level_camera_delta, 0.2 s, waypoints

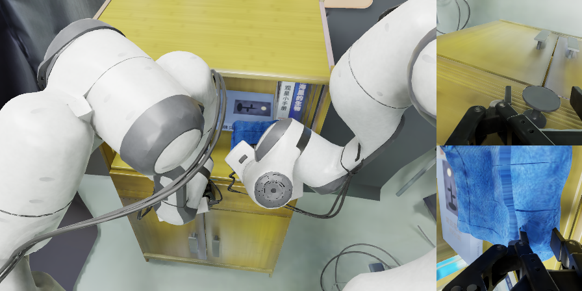R 96 744 576, -1 71 71, 1 71 -71, 30. L -56 894 538, 32 94 13, -94 33 -4, 67. Camera 960, 0 75 66, 100 0 0

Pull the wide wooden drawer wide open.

R500500500500500500470 L501503500499500499459
